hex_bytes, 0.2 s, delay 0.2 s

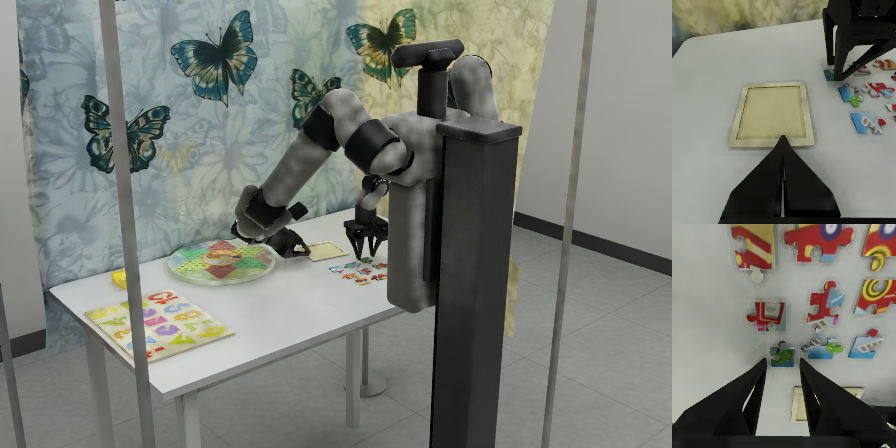R 78 798 1959, 0 100 0, -87 0 -49, 40. L -79 802 1981, 72 55 41, 46 5 -88, 0. Camera 818, 0 34 94, 100 0 0

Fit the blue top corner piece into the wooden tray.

7FA8028128008008008C07FD8057FD7E68097F4FFF
